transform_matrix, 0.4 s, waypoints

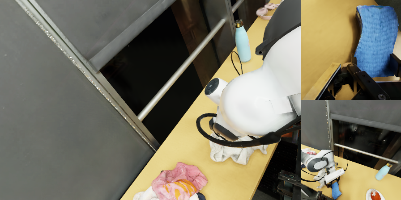R 471 -150 19, -30 -31 -90, -71 71 -1, 55. Camera 310 365 743, 69 -44 -58, -72 -52 -46
matrix: -0.639 -0.707 -0.304 0.471 -0.634 0.708 -0.312 -0.150 0.436 -0.007 -0.900 0.019; gripper: 0.055

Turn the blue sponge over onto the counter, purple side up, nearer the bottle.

matrix: -0.664 -0.699 -0.264 0.480 -0.649 0.715 -0.260 -0.146 0.371 -0.001 -0.929 0.046; gripper: 0.015
